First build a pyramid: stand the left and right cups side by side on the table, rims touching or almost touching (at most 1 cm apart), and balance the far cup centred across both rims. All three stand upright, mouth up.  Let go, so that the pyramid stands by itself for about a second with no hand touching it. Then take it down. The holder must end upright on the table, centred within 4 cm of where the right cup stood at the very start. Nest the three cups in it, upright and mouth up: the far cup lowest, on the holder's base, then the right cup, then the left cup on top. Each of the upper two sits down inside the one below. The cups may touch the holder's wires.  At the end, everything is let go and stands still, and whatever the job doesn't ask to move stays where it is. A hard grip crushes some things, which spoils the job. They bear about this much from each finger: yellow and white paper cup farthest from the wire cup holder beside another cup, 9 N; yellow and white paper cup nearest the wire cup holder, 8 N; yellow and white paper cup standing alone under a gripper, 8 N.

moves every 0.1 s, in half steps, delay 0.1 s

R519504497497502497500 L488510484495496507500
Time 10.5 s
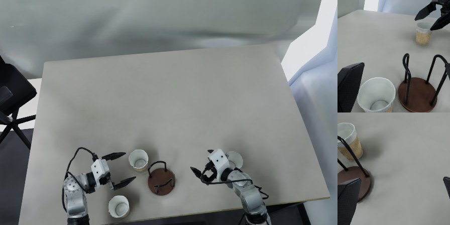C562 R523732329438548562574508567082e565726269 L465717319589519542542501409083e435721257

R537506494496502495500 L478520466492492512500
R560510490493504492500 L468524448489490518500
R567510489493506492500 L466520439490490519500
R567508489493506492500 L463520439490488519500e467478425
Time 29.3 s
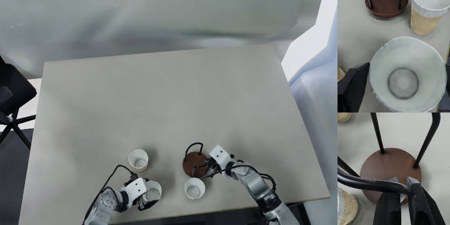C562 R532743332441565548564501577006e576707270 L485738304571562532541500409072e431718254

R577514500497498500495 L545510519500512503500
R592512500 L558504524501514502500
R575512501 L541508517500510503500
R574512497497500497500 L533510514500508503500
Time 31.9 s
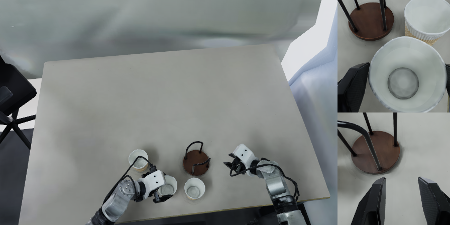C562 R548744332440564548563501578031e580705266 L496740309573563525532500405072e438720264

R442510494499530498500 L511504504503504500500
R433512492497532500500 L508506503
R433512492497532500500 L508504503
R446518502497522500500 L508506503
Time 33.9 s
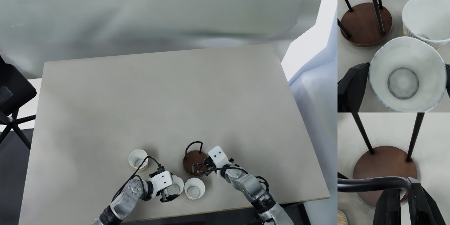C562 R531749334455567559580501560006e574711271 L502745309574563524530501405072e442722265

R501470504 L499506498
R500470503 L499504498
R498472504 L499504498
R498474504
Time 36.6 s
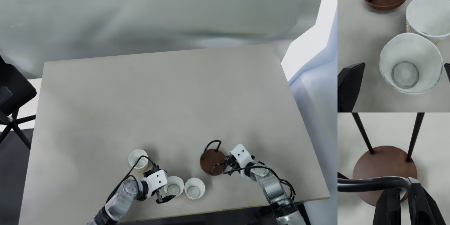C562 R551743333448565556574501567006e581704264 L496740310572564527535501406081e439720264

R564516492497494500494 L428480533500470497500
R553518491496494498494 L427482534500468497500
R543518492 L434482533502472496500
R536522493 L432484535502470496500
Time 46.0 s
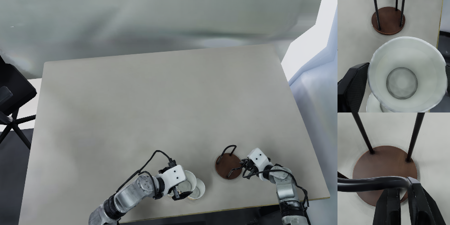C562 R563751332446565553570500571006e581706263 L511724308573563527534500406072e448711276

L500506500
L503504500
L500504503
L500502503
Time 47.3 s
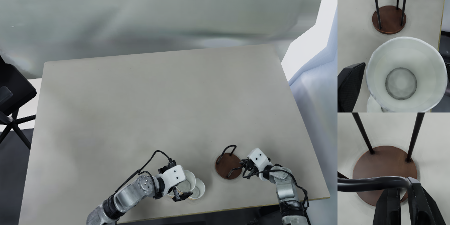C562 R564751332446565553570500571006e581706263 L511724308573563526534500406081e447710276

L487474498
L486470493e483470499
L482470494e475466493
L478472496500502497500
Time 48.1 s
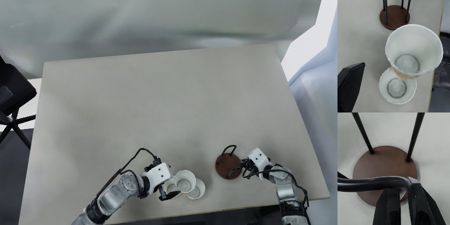C562 R564751332446565553570500571006e581706263 L499717308574561528536499407081e437704269

L439492505506504489500
L424494510508500491500
L431494509509502489500
L440496510508502491500
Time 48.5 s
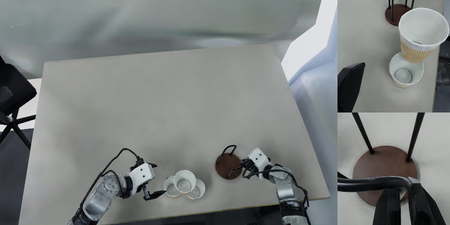C562 R564751332446565553570500571006e581706263 L487718308578556528535499406081e431704261

L448498508506502492500
L457498508506500495500
L464498504505500496500
L470498505505500496500
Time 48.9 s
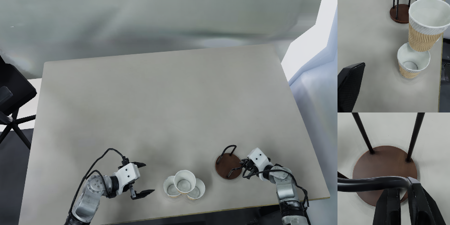C562 R564751332446565553570500571006e581706263 L480718310581552529534499406081e428704257

L474500504
L477500504
L477500504504500499500
L479502503
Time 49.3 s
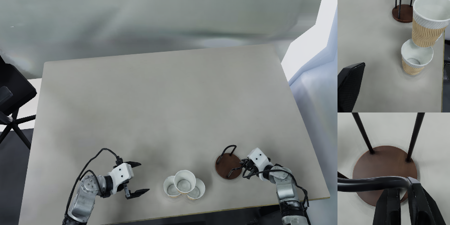C562 R564751332446565553570500571006e581706263 L477719310582550529534500406081e428705255

L477502501
L481500503502498499500
L487498500
L493498501
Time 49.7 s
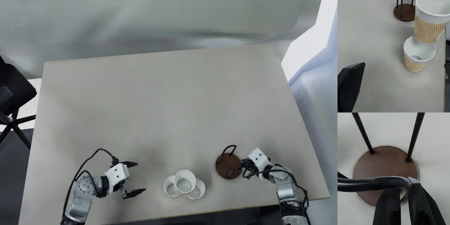C562 R564751332446565553570500571006e581706263 L474719311582549530535500406081e427705254

L496498498
L494498500
L494498500
L497498500
hold
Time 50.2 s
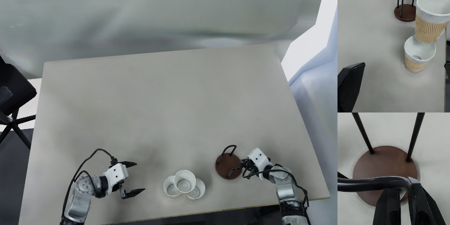C562 R564751332446565553570500571006e581706263 L474719311582548530535500406081e427705254

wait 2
R499502498498498501526
R499502498498498501526
R497496503501498502519
R494484511507498502500
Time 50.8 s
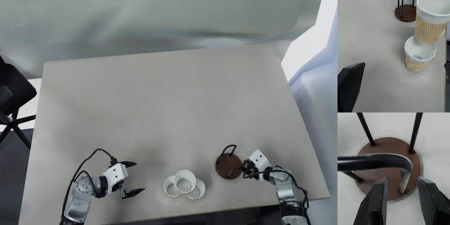C562 R565754330447567551571503570030e581706262 L473719311582549531535501406081e427705254

R503476503507498502500
R510468494506498500500
R526454472
R537442457
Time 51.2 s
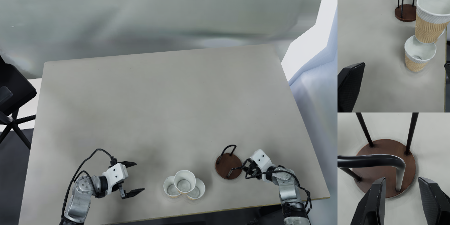C562 R568749329448567552571501571031e582703260 L473719311582549531535500406081e427705254

R521416460504490505500
R490404467504478507500
R443406470502466506500
R410420467501460504500
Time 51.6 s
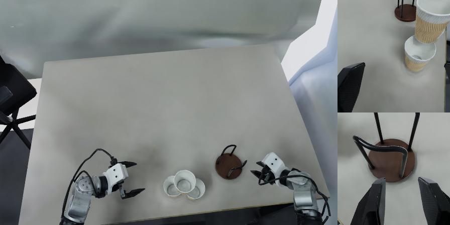C562 R569735322442567547563500577031e585695255 L473719311582549531535500406081e427705254

R400444467500464503540
R409464468498472504540
R417476471497478503537
R442482482498486501518
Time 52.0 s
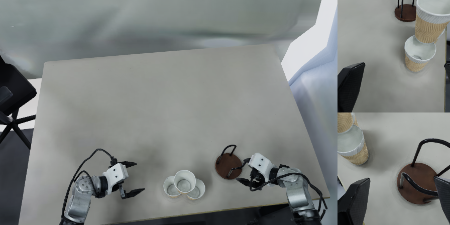C562 R552727317433566535547501588074e584690255 L473719311582549531535500406081e427705254

R442486482500486500507
R435488480498482501500
R420484474500478503500
R445490482498484501500
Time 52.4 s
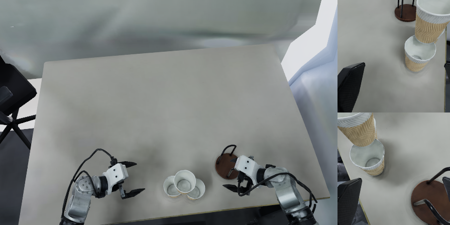C562 R540723314429565527536500593080e584690257 L473719311582549531535500406081e427705254

R449494481497486500500
R447492482497484500500
R445492479499484498500
R456498483499488498500
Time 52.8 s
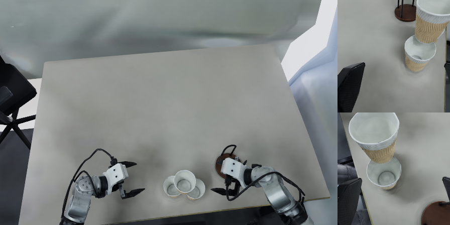C562 R530721311426565520527500596080e582692261 L473719311582549531535500406081e427705254

R467500486497492500500
R472500489497492500500
R477498491497494500500
R478498493497494500500
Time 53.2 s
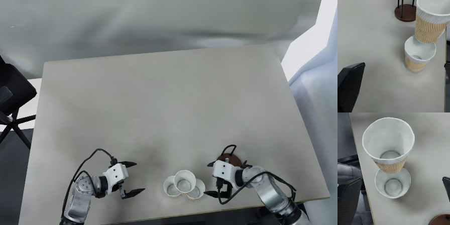C562 R525721309426565516521500598080e581693264 L473719311582549531535500406081e427705254

R482500494
R483500493498496501500
R483498493498496501500
R481496493498494501500
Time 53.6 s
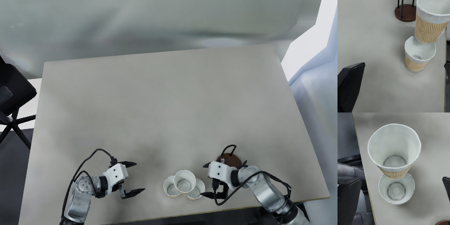C562 R522720308426565514519501598080e580693266 L473719311582549531535500406081e427705254

R486498496
R493502498
hold
hold
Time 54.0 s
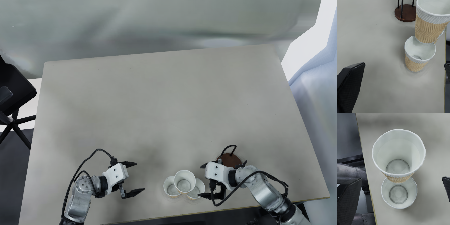C562 R520720307425565512517501598080e580694267 L473719311582549531535500406081e427705254

hold
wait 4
R483516502
R466530503
R447536506
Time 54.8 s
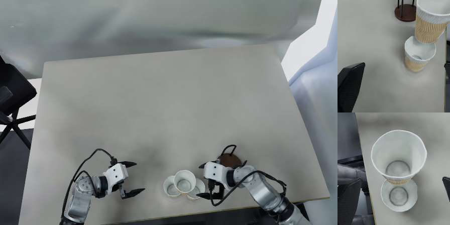C562 R517723308425565512517502599080e578695269 L473719311582549531535500406081e427705254

R443530507
R461520507
R476512505
R478506506
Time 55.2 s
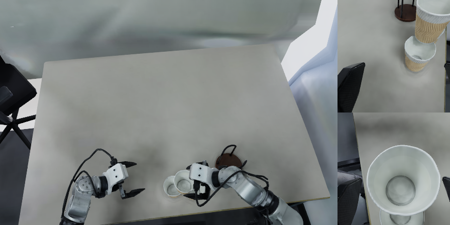C562 R509727309425565512517501599080e574699275 L473719311582549531535500406081e427705254

R481502503
R491502502
R498500501499502498488
R498498501500500500488
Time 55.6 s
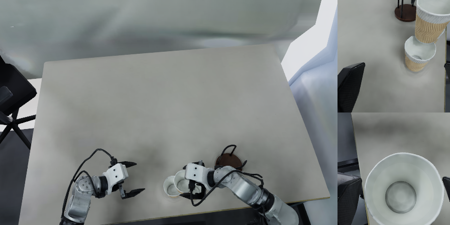C562 R507727309426566512517501599076e572700276 L473719311582549531535500406081e427705254

R498498501500500500493
hold
R498488501
R500476500
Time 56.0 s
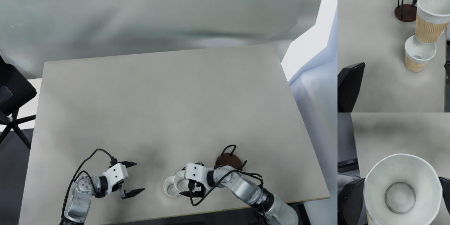C562 R506726309426566512517501599071e572699277 L473719311582549531535500406081e427705254

R500462500
R502452499
R502464499
R502484499
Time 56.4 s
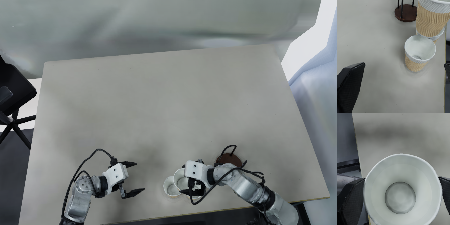C562 R506720309426566512517500599071e571696278 L473719311582549531535500406081e427705254

hold
R501496502
R500496500
R500496500
hold
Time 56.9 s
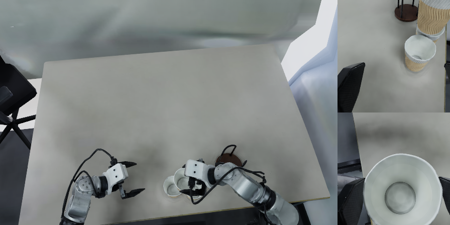C562 R506720309426566512517501599071e571695278 L473719311582549531535500406081e427705254

hold
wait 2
R515496508500508500500
R530492516500516500500
R552488529500528500500
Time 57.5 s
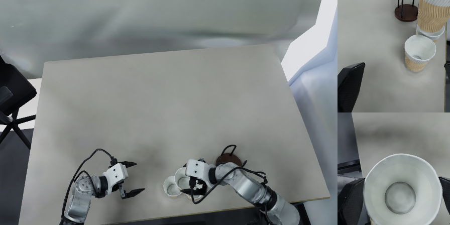C562 R509718310426566515521501598071e572695276 L473719311582549531535500406081e427705254

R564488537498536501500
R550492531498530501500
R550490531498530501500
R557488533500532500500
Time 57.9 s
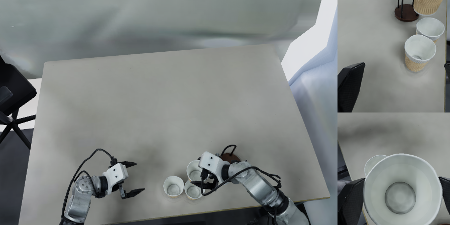C562 R518716316430566529539501592071e576693272 L473719311582549531535500406081e427705254

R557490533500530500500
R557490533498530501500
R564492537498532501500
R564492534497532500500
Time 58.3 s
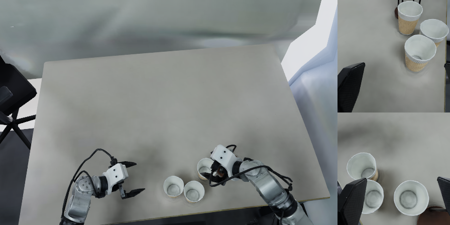C562 R530713322437565542556501583070e578691269 L473719311582549531535500406081e427705254

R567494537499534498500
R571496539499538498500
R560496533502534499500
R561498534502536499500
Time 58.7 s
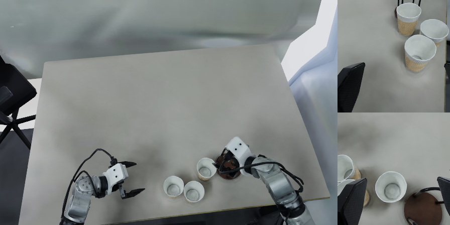C562 R541712327446565554571501570070e579690268 L473719311582549531535501406081e427705254

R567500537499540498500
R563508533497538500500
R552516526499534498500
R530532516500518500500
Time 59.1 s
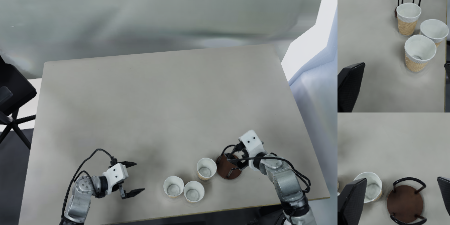C562 R551712333460565564585500553070e579691267 L473719311582549531535501406081e427705254

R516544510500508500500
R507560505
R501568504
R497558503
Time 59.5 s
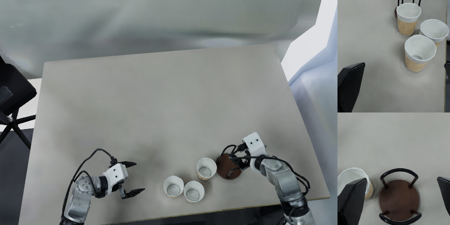C562 R555724333463567564587502548070e581695265 L473719311582549531535501406081e427705254

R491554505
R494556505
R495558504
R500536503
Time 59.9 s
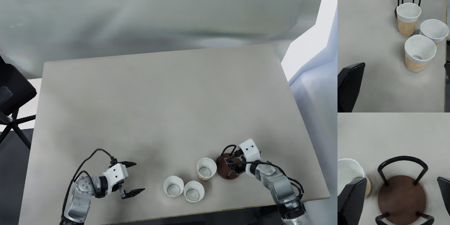C562 R553734334461566565587503549070e581700264 L473719311582549531535501406081e427705254

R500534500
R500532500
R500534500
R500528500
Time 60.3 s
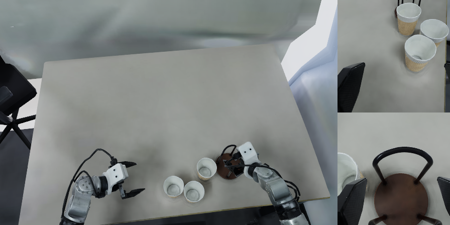C562 R553739334461565565587502549070e582703263 L473719311582549531535501406081e427705254

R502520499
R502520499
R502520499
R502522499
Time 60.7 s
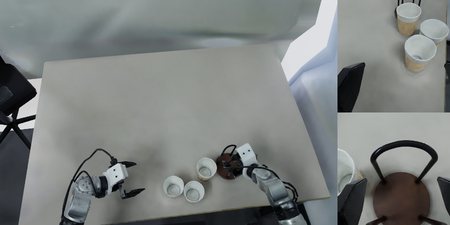C562 R553742334461565565587502550070e581704263 L473719311582549531535501406081e427705254

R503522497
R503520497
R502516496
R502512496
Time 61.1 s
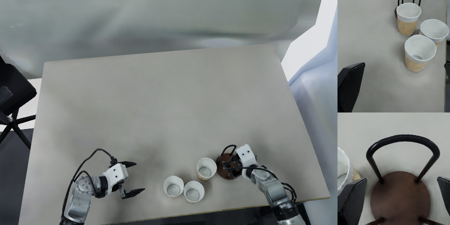C562 R553744334462565566587501549070e581705262 L473719311582549531535501406081e427705254

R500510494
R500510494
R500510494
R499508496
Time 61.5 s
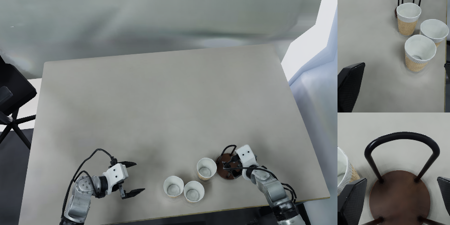C562 R554745334462565566587501549070e581706262 L473719311582549531535501406081e427705254

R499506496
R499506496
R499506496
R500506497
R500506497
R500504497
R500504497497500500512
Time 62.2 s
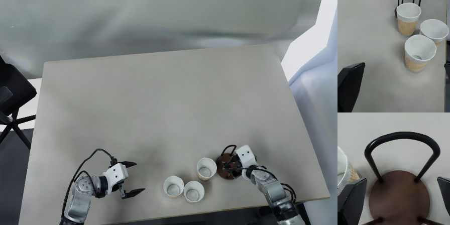C562 R554745334462565566587500549070e581706262 L473719311582549531535501406081e427705254

R500504497497500500512
R502488499501500502507
R503468503
R504458499
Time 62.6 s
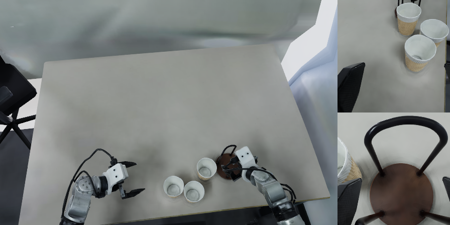C562 R554746333463567564587501549081e582705262 L473719311582549531535501406081e427705254

R503456495
R505452490
R505448490
R504438489
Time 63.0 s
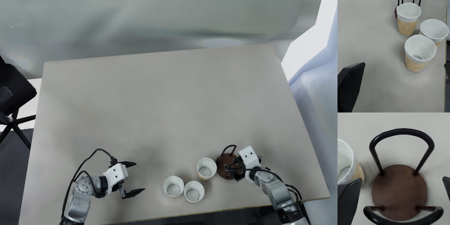C562 R556740331463567565587500549081e583701260 L473719311582549531535501406081e427705254

R504432489
R473448481507502505500
R441466477511504506500
R440482480511504506500
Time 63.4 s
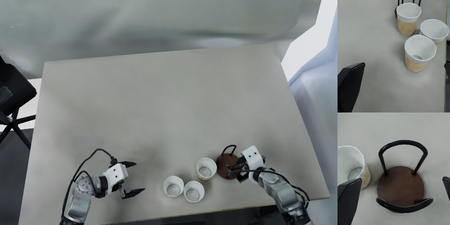C562 R553733327463566565588501548081e584698258 L473719311582549531535501406081e427705254

R440480483512502505500
R443484486514504507500
R443488486511504506500e495532507
R450488488511504506500e495532510
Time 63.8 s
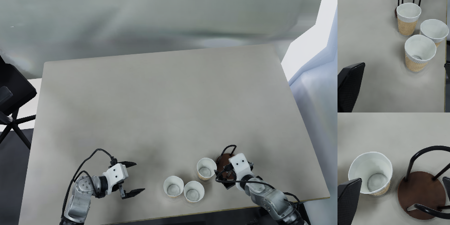C562 R542733323462561569588501547081e584700257 L473719311582549531535501406081e427705254

R467490492508502503500
R475490493507502502500
R478492496505502503500
R479494494505502503500
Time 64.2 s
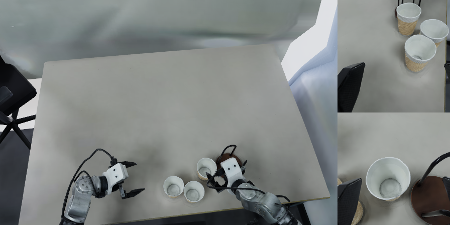C562 R537732322462559572589501546081e583704259 L473719311582549531535501406081e427705254

R482494497
R482492497
R482494497504502502500
R483494496e492520507
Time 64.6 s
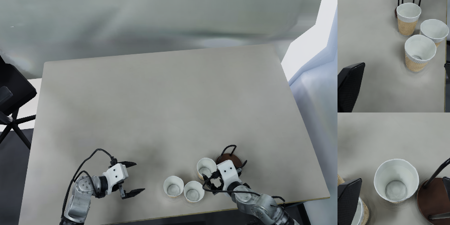C562 R534732321462557573589500546081e582706259 L473719311582549531535501406081e427705254

R489496499e494516505
R496494501
R503494503
R503494503
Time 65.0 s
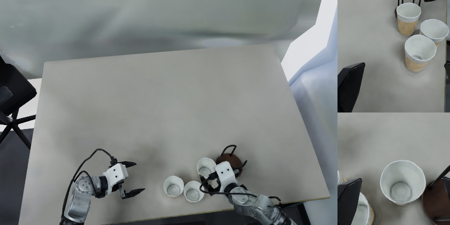C562 R532732320462557573589501546081e582708260 L473719311582549531535501406081e427705254

R503492503
R503492503
R500494503
R498496501
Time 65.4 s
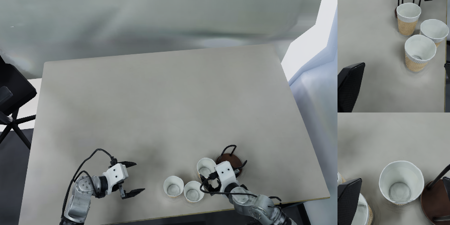C562 R533732320462556573589500546081e582708260 L473719311582549531535501406081e427705254

hold
hold
hold
R498516507496506498500
R496532514489512496500
